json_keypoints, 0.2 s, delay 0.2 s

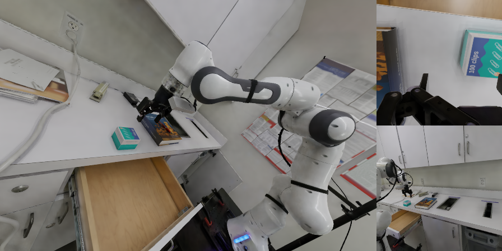R 584 369 120, 8 -3 -100, -9 100 -3, 88. Camera 241 692 356, 46 -84 -29, -59 -53 60
{"arm": {"points": [573.9, 371.8, 239.9, 588.3, 315.2, 122.1, 578.7, 422.5, 118.6]}}

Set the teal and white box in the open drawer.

{"arm": {"points": [572.4, 418.9, 230.5, 573.4, 365.0, 110.5, 571.8, 472.9, 110.5]}}
